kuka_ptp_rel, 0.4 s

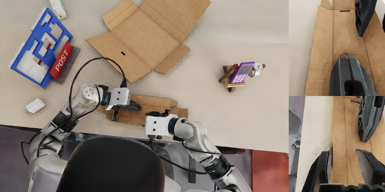R joints -16 -42 32 -34 -4 29 50, 200 -8 22, 14 71 -69, 96 8 27, 34. L joints -23 37 -24 -5 -10 14 -65, 239 30 11, 4 -86 -50, -100 -3 -3, 0. Camera 83 -21 684, 29 6 -96, 19 -98 0

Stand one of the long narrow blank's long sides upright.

R: PTP_REL {A1 -8.10, A2 3.18, A3 -0.18, A4 9.60, A5 7.44, A6 6.96, A7 8.92}
R: GRIP(13.1)
L: PTP_REL {A1 -0.37, A2 0.16, A3 0.15, A4 0.32, A5 -0.46, A6 -0.21, A7 -0.18}
